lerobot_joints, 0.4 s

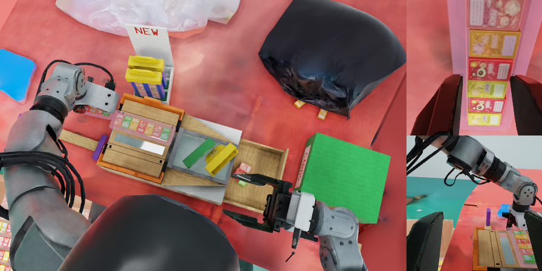R joints -31 -54 42 -5 60 -26 71, 172 -25 257, -21 96 16, 98 21 0, 49. L joints -41 58 -39 55 23 -2 -59, 222 385 12, -5 16 -98, -97 -26 1, 29. Camera 115 -1 788, 22 11 -97, 46 -89 0
{"right_j1.pos": -30.6, "right_j2.pos": -53.7, "right_j3.pos": 42.0, "right_j4.pos": -5.0, "right_j5.pos": 59.6, "right_j6.pos": -26.3, "right_j7.pos": 70.5, "right_grip.pos": 60, "left_j1.pos": -41.3, "left_j2.pos": 58.0, "left_j3.pos": -39.1, "left_j4.pos": 55.3, "left_j5.pos": 23.0, "left_j6.pos": -1.8, "left_j7.pos": -58.8, "left_grip.pos": 35}

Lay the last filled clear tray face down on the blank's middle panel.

{"right_j1.pos": -35.3, "right_j2.pos": -43.8, "right_j3.pos": 43.9, "right_j4.pos": 3.2, "right_j5.pos": 58.3, "right_j6.pos": -26.2, "right_j7.pos": 71.0, "right_grip.pos": 61, "left_j1.pos": -36.1, "left_j2.pos": 65.8, "left_j3.pos": -35.2, "left_j4.pos": 42.3, "left_j5.pos": 17.8, "left_j6.pos": 0.6, "left_j7.pos": -64.0, "left_grip.pos": 23}
